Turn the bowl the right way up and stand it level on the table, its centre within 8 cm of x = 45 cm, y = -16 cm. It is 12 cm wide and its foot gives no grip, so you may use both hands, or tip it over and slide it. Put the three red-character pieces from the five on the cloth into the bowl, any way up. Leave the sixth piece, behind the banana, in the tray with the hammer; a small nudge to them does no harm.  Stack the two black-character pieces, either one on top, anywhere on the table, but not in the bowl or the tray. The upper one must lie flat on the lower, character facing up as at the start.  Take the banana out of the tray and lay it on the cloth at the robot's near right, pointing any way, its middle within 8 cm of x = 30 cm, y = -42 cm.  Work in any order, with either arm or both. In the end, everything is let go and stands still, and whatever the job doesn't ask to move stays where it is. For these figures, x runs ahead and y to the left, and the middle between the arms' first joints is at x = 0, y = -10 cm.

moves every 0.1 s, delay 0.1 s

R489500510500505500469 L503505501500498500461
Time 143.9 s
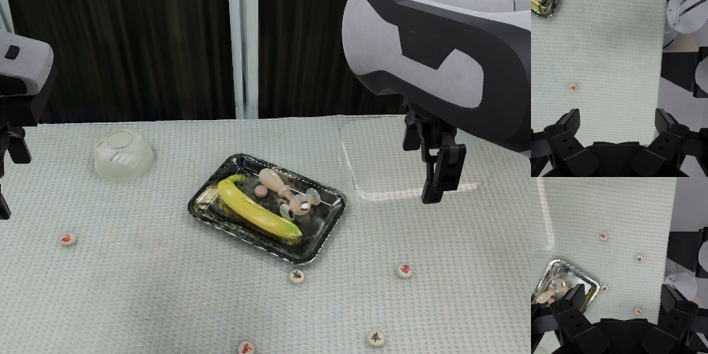C547 R550629375502600498507498400085e555543259 L425628370499600499502499400085e431544252

R477500521500510500469 L505511501500496500461
R460500537500515500472 L511522503500493500465
R452501544500519500481 L514529504500491500475
R449500547500520500490 L517534506501489500485
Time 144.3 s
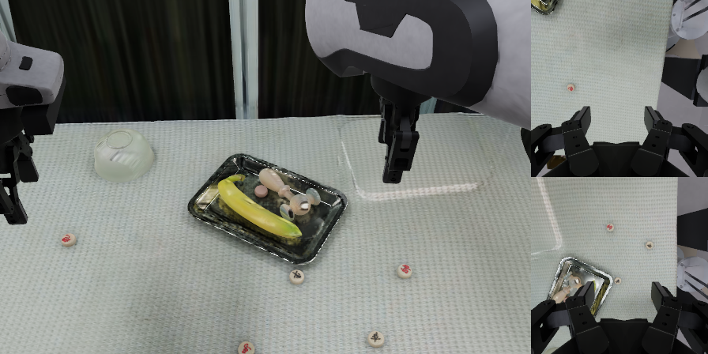C547 R539629385501600499489499401060e553539269 L428634370499600498510499401057e431543254

R450499546500520500500 L517535506501488500494
R451499546501520500500 L517535505501488500500
R451499546501520500500 L517535505500488500500
R452503544500520500500 L516534506501488500500
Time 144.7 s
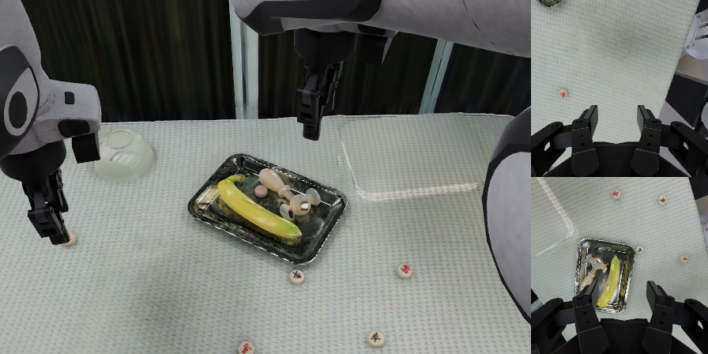C547 R518629403500600499460500408054e549536291 L435648372499600499527499404046e433540261

R454505544500520500500 L516533506501489500500
R468524533500514500500 L513528504501491500500
R479540522500507500500 L511523503500492500500
R493559508 L508515503500494500500
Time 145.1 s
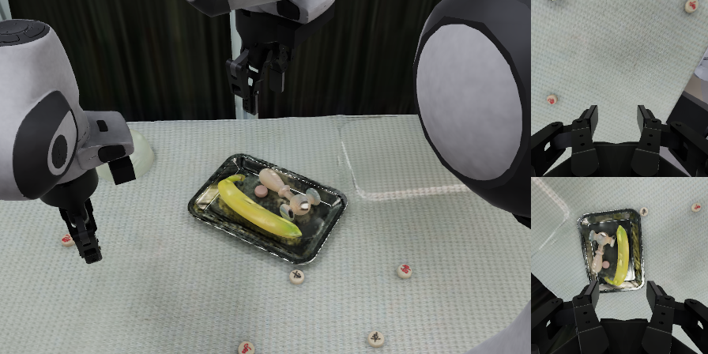C547 R502635418500600499440499420054e546538312 L441661373500600500542500409046e434537271

R497564503 L506511503500496500500
R499564500 L503505502
R499562501 L500502501
R499545502
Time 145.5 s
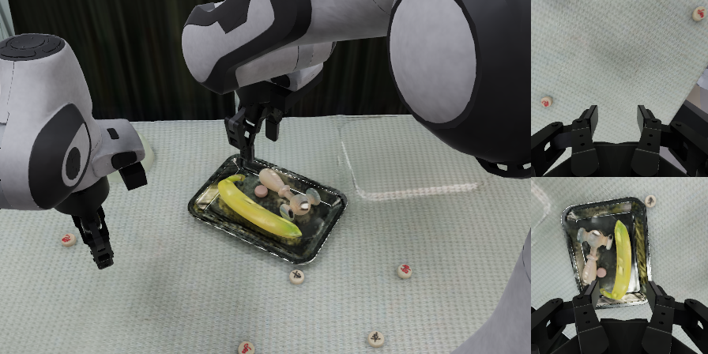C547 R500661419500600499439499421054e545542324 L443664374500600500546500411046e434537276

R500531502
R500510501
hold
hold
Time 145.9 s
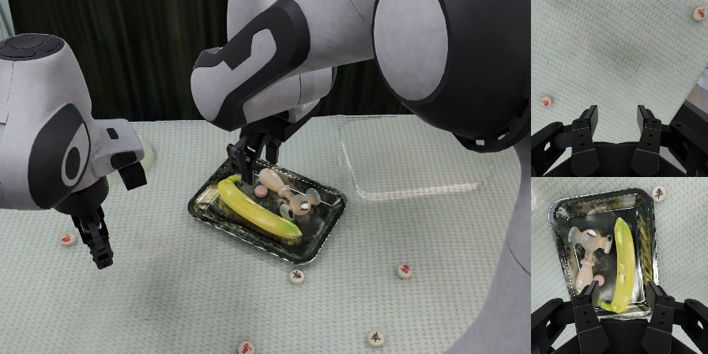C547 R500672419499600499439499421054e545546331 L443664374500600500546500411046e434537276

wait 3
R500513498
R501526496500499499500
R501544493500497500500
R501551493501497500500
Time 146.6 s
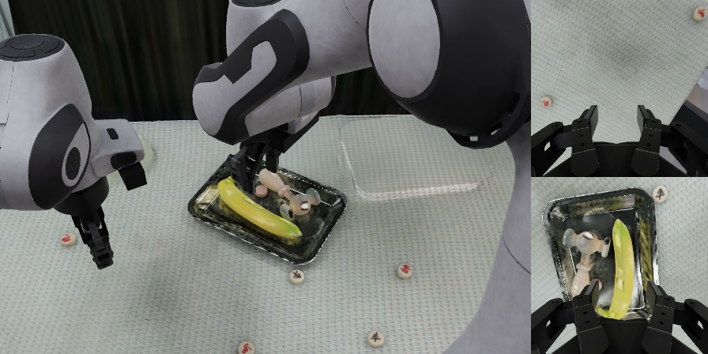C547 R501679418500600499440499420054e544547334 L443664374500600500546500411046e435537276

R501547496
R500541500
R498527503
R499518503
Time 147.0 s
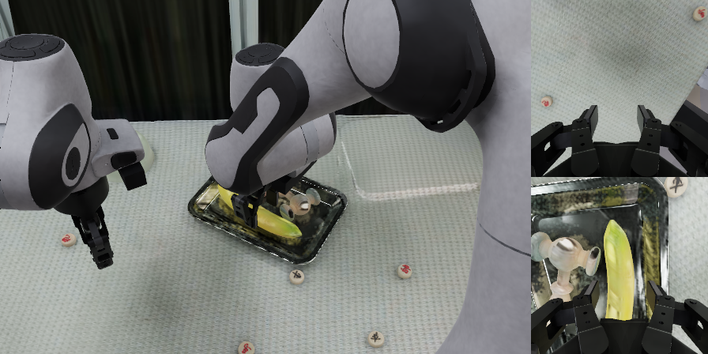C547 R501697416500600500441500419054e542554343 L443664374500600500546500411046e435537276

R499507501500500500460
R500502501500500500460
R500501501500500500460
R500501501500500500462
